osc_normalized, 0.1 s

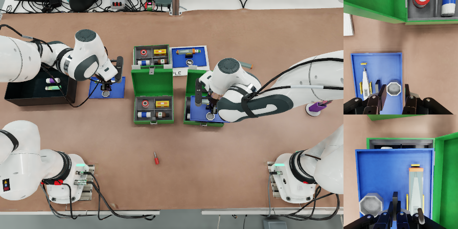R 281 -159 103, -1 1 -100, 100 -7 -1, 9. L 393 349 116, -4 6 -100, -100 0 4, 33. Camera -99 25 1034, 35 1 -94, 0 -100 -1

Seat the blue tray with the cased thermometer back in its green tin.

[0.001, -0.003, -0.012, 0.000, 0.000, 0.000, 1.00, 0.045, 0.056, -0.061, -0.021, -0.001, 0.000, 0.24]
